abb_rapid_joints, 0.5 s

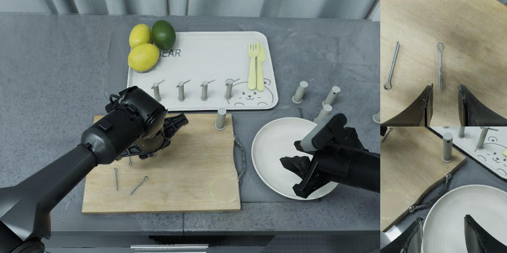R joints 2 67 -50 46 50 -70, 288 -167 135, 50 55 -68, 75 -66 1, 37. L joints -34 101 -83 8 65 -69, 340 103 54, 22 2 -98, 51 -85 10, 19. Camera 5 11 705, 51 2 -86, 3 -100 -1
T_ROB_R: MoveAbsJ [2.3,67.5,-49.6,46.0,49.6,-69.6], vmax, fine, tool0;
T_ROB_R: g_MoveTo 36.8;
T_ROB_L: MoveAbsJ [-34.1,101.4,-83.5,8.2,65.1,-69.0], vmax, fine, tool0;
T_ROB_L: g_MoveTo 19.3;

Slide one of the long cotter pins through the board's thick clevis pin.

T_ROB_R: MoveAbsJ [2.4,67.5,-49.6,46.0,49.6,-69.6], vmax, fine, tool0;
T_ROB_R: g_MoveTo 38.1;
T_ROB_L: MoveAbsJ [-32.8,104.7,-86.2,7.4,67.6,-66.2], vmax, fine, tool0;
T_ROB_L: g_MoveTo 12.7;
